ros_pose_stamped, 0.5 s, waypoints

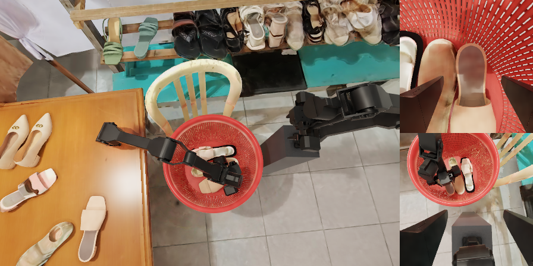R -3 -276 203, 1 42 -91, 100 -3 0, 71. L -131 -115 -214, 8 -39 -92, -94 -33 6, 75. Camera -229 16 921, 27 2 -96, 1 -100 -1
right_pose: {position: {x: -0.0028, y: -0.2764, z: 0.2027}, orientation: {x: -0.701, y: -0.681, z: -0.152, w: 0.148}}
right_gripper: {position: 0.0706}
left_pose: {position: {x: -0.1306, y: -0.1152, z: -0.2139}, orientation: {x: 0.804, y: -0.560, z: 0.146, w: 0.138}}
left_gripper: {position: 0.0749}

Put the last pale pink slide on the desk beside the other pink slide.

right_pose: {position: {x: -0.0017, y: -0.2747, z: 0.2013}, orientation: {x: -0.702, y: -0.682, z: -0.148, w: 0.142}}
right_gripper: {position: 0.0708}
left_pose: {position: {x: -0.1291, y: -0.1383, z: -0.2759}, orientation: {x: 0.807, y: -0.555, z: 0.145, w: 0.143}}
left_gripper: {position: 0.0744}
